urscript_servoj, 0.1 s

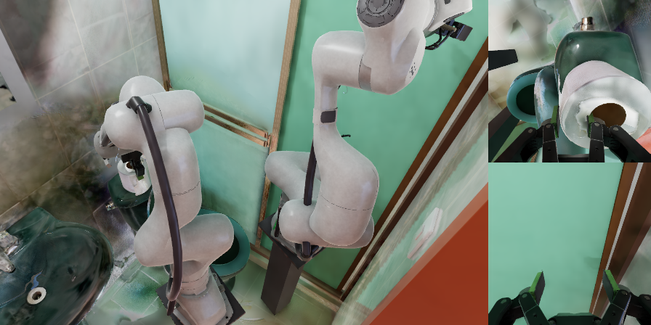R joints -40 -81 -3 -104 -42 88 15, -143 -376 831, 7 -94 -34, -100 -7 0, 87. L joints -23 13 15 -133 -3 146 -91, 511 154 94, -1 4 -100, 100 -10 -1, 40. Camera -431 428 1137, 51 -46 -73, -63 -78 5
servoj([-0.6981, -1.4150, -0.0465, -1.8141, -0.7319, 1.5410, 0.2558]) # right
rq_move(1) # right
servoj([-0.4018, 0.2341, 0.2684, -2.3290, -0.0535, 2.5418, -1.5852]) # left
rq_move(139) # left

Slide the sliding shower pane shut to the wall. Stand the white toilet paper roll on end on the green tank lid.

servoj([-0.6986, -1.4058, -0.0473, -1.8047, -0.7318, 1.5387, 0.2536]) # right
rq_move(0) # right
servoj([-0.3948, 0.2580, 0.2624, -2.3007, -0.0596, 2.5633, -1.5560]) # left
rq_move(91) # left
